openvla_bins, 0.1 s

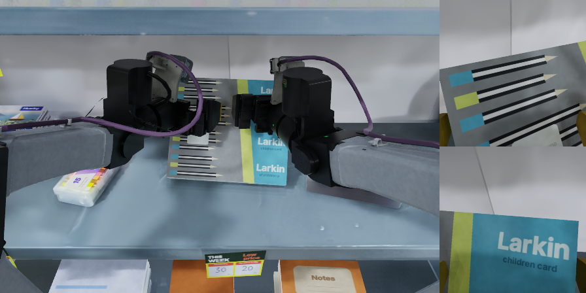R 92 -87 738, -19 -43 89, 98 -4 19, 93. L -54 -86 752, 50 -31 81, 87 24 -44, 93. Camera 510, 0 -80 -60

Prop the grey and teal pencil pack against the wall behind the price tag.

131 119 127 140 122 123 255 130 122 125 138 125 125 254
